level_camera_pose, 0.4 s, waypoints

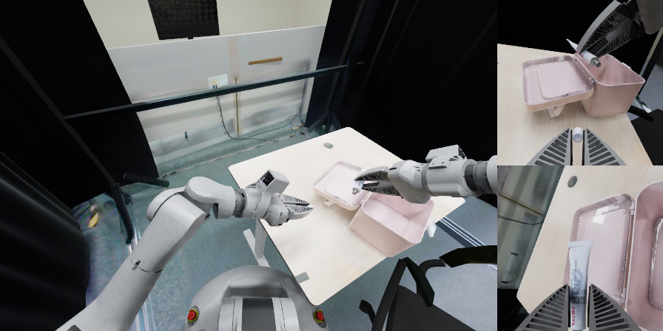R 348 428 363, -26 76 60, 64 60 -48, 24. L 176 480 307, 84 49 25, 36 -14 -92, 13. Base. Camera 628, 0 70 71, 100 0 0
R587607341474576560564560452024 L544620327584549525536486408013 B500500500

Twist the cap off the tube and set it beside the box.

R597608339483583554577545455019 L547627326576563512518497402008
